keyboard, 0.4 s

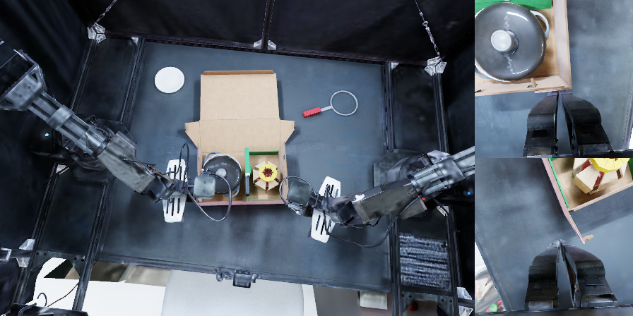R 184 798 97, -33 94 12, 34 0 94, 0. L -113 805 132, 34 94 -1, -1 0 -100, 0. Camera 897, 1 96 29, 100 -1 0

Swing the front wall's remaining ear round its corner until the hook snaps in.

R> d1 f3
